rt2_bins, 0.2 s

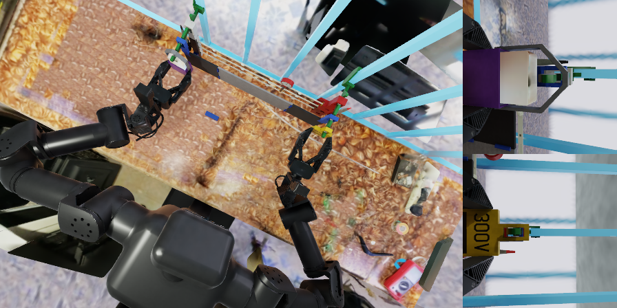R 499 -198 235, 98 8 18, 8 -100 0, 62. L 456 337 188, 97 3 -26, 3 -100 0, 68. Camera 295 32 996, -1 -1 -100, 52 -86 0

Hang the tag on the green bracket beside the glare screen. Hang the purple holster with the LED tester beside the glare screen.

0 129 128 127 128 128 128 206 129 128 127 128 128 128 188
